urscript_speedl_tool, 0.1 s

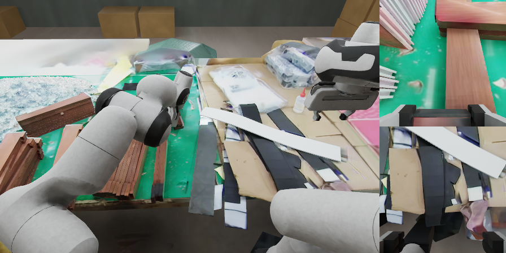R 464 434 565, -1 100 -3, 100 2 7, 78. L -99 740 912, -32 95 -7, -13 2 99, 52. Camera 800, 1 65 76, 100 -1 0

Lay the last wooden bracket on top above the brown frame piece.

speedl(in_tool([0.000, 0.000, 0.000, 0.00, 0.00, 0.00]), a=5) # right
rq_move(1) # right
speedl(in_tool([0.000, 0.004, 0.001, 0.00, 0.00, 0.00]), a=5) # left
rq_move(39) # left
